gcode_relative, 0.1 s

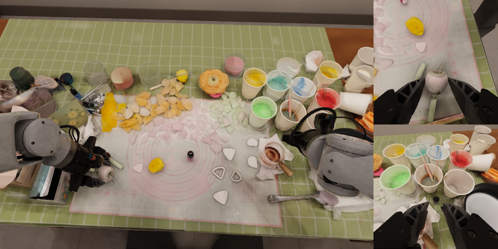R 403 -299 97, 58 -12 -81, -20 -98 1, 32. L 301 263 27, -5 -34 -94, -99 16 0, 46. Camera 119 14 748, 44 1 -90, 3 -100 0

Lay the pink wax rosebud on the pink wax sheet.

T1 G91 G1 X0.0 Y0.0 Z0.0 A0.0 B0.0 C0.0 S32.6
T2 G91 G1 X-0.1 Y0.1 Z4.4 A0.0 B0.0 C0.0 S39.4
